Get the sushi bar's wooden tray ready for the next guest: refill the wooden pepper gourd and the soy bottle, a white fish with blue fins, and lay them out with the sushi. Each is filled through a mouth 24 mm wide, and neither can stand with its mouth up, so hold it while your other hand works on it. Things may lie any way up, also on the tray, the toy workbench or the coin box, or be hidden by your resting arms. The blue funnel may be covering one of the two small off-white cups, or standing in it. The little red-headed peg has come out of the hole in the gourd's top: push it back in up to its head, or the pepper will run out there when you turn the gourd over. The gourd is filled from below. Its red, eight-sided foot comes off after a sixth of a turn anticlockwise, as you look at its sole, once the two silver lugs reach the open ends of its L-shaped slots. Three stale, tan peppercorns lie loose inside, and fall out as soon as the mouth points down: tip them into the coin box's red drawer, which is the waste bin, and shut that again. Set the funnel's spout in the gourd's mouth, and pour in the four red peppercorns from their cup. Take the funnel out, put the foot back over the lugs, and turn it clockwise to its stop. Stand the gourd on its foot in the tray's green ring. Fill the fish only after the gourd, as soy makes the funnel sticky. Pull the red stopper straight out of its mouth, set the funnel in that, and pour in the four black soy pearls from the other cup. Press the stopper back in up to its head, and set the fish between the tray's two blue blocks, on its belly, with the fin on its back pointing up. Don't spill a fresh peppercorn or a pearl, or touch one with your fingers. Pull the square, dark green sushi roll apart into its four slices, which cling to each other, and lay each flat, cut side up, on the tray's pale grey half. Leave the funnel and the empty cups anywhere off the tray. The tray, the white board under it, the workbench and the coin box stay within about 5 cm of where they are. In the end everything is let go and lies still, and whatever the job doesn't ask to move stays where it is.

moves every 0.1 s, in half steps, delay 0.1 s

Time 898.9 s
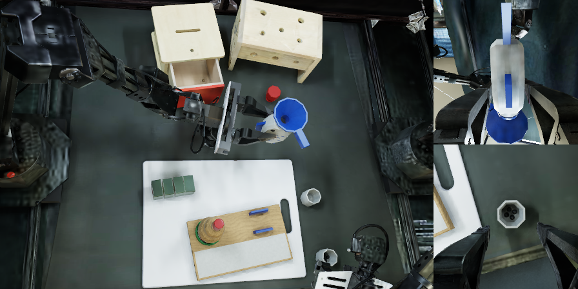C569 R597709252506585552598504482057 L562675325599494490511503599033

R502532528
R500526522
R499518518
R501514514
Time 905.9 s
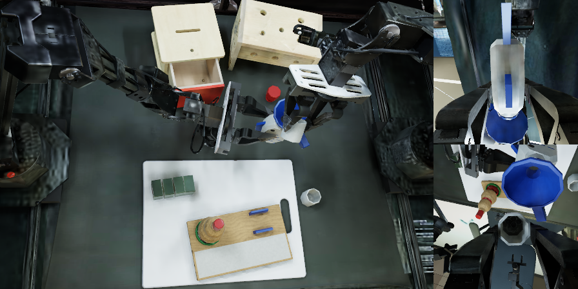C569 R559649308471591471595532505035 L562675325599494490511503599033

R504512502453502506490
R504504502453504506490
R504502504455504507490
R504500504455502507490
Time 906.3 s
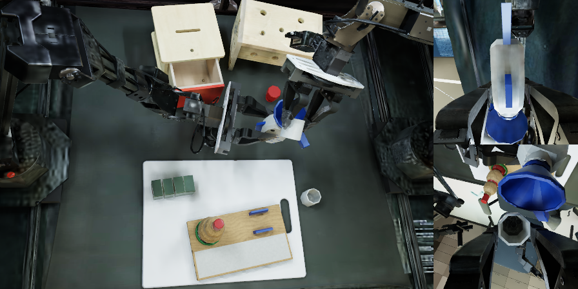C569 R559650309466579448593537496035 L562675325599494490511503599033

R504502504458502505490
R502504504462502503490
R500506504464502501490
R502506504466502501490
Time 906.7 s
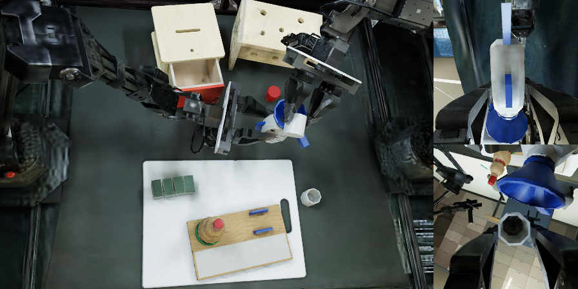C569 R559648310463563432591541488035 L562675325599494490511503599033

R502506504466502501490
R502506506468502500490
R502506506468502500490
R502504506468500502490
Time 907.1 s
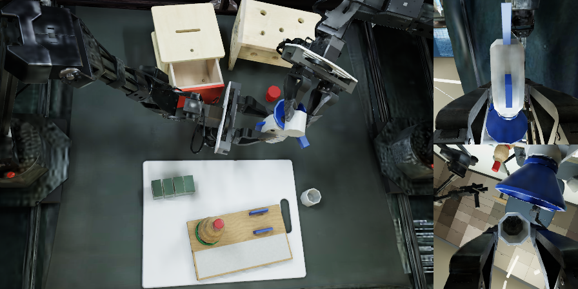C569 R559647311461549422589541481035 L562675325599494490511503599033

R502504506466500501490
R502504506466502501490
R501504508466502501490
R501502508466502501490
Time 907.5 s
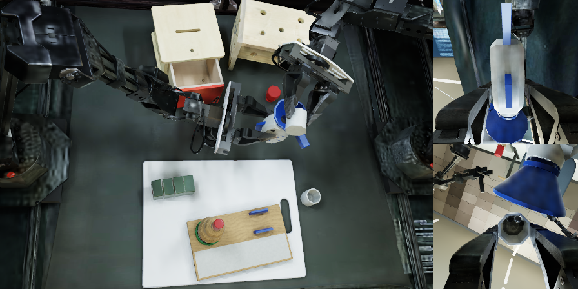C569 R560647312460534415588540475035 L562675325599494490511503599033

R501500510466502501490
R501498510468502502490
R501496510468500504490
R503496510466500503490
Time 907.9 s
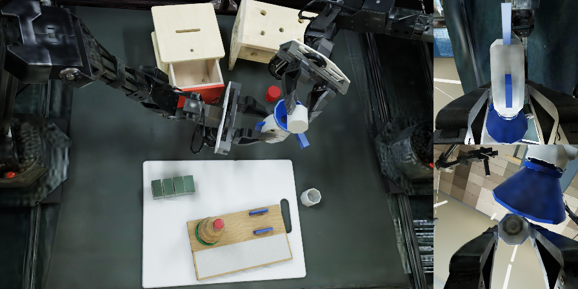C569 R560645313460518410587538469035 L562675325599494490511503599033

R501498510470502502490
R501498508476502500490
R501502508484504499490
R502506506490502497490
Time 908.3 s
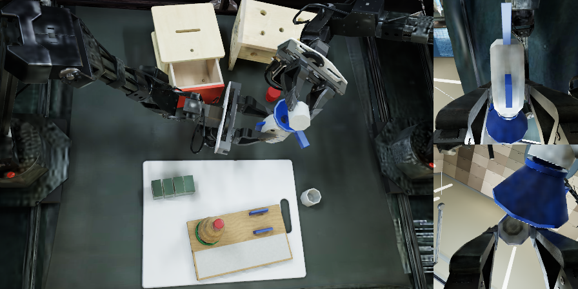C569 R560644314460505408586536465035 L562675325599494490511503599033

R499506508492502497490
R502504506494502498490
R502506506494502498490
R502504504
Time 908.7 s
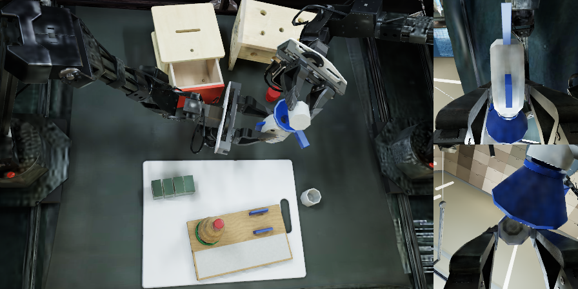C569 R560644314460503408586535464035 L562675325599494490511503599033

hold
hold
hold
hold
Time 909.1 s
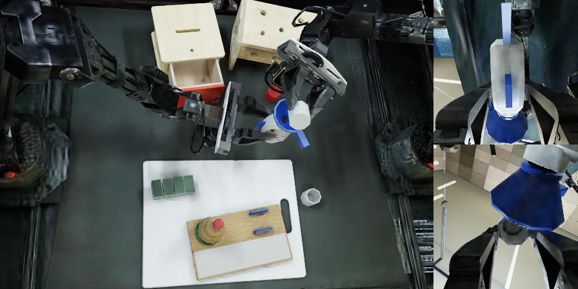C569 R560644315460502409587533463035 L562675325599494490511503599033

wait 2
R500488502
R500476502
R513470509512500501490
R525466514524498504490
R541476521538496505490
R550486524546494505490
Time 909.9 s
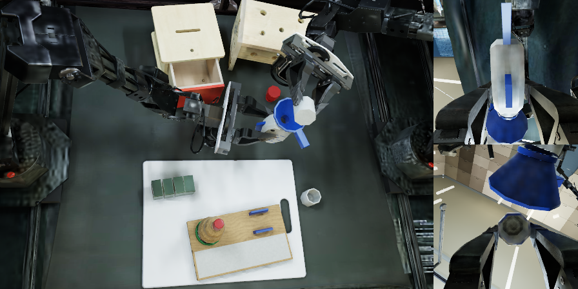C569 R563642316460509409587534465035 L562675325599494490511503599033

R552500522550494506490
R554510522550494504490
R551520518552494506490
R549528516552494506490
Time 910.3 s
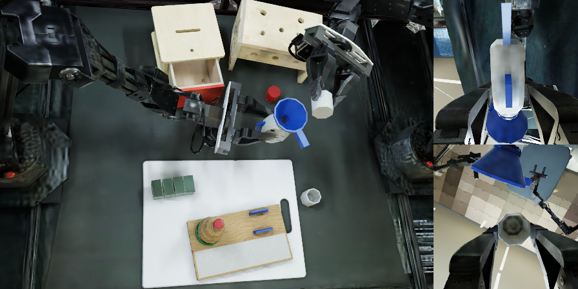C569 R572644320464532413588543479035 L562675325599494490511503599033

R545538511550494504490
R543548511550494502490
R537554511550494502490
R531560508550494502490
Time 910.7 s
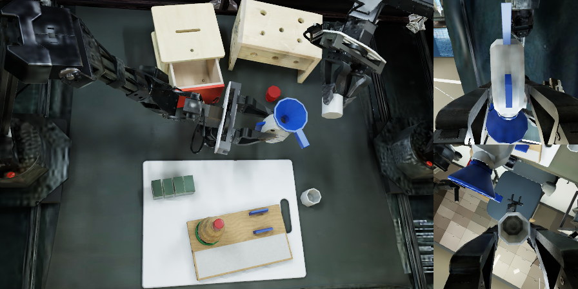C569 R580651322466556424588548496035 L562675325599494490511503599033

R526562506550494504490
R522564504550492504490
R516566505550492502490
R511566509550494502490
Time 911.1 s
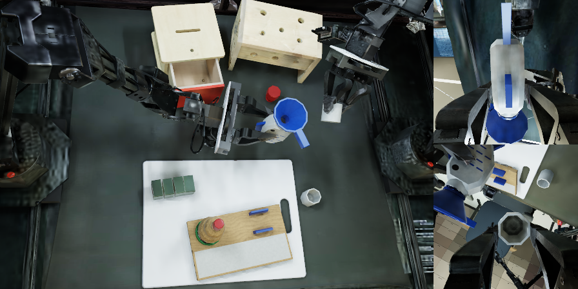C569 R585663324467575442587548512035 L562675325599494490511503599033

R509564511550492502490
R507564513550492502490
R505564514550494504490
R501562516550494504490
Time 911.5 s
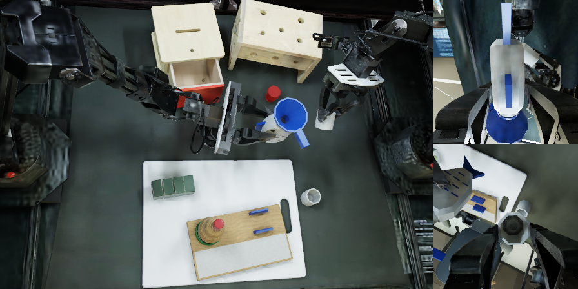C569 R587675325469588464586542528035 L562675325599494490511503599033

R499560516550494504490
R497558518550492504490
R494558520550490504490
R492554521550490504490
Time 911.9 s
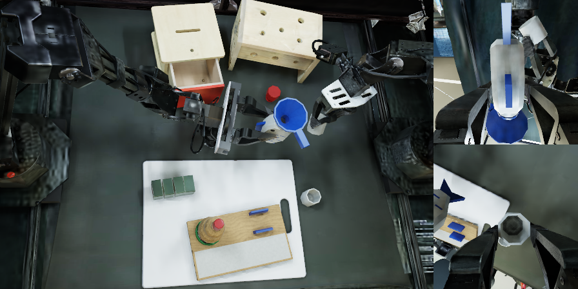C569 R588687328469595489585532541035 L562675325599494490511503599033

R491554519550490504490
R490556521550490502490
R489558519550488502490
R486554521550486502490
